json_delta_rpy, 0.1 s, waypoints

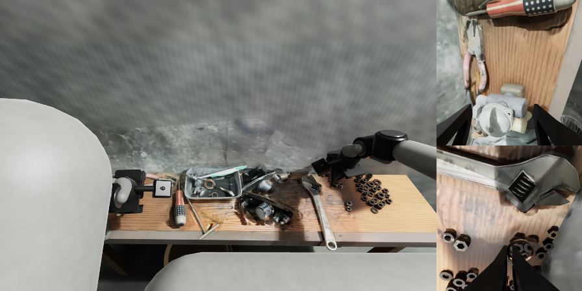R 497 -331 65, 0 0 -100, 97 24 0, 5. L 390 290 141, 42 1 -91, -91 -3 -42, 59. Base. Camera 64 60 671, 70 1 -71, 0 -100 -1

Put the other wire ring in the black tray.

{"right": {"position": {"x": 0.2, "y": 19.8, "z": 0.1}, "rotation": {"roll": 0.1, "pitch": 0.2, "yaw": 0.0}, "grip": 0.00}, "left": {"position": {"x": 0.4, "y": -0.4, "z": 0.5}, "rotation": {"roll": 0.2, "pitch": 0.1, "yaw": 0.2}}}
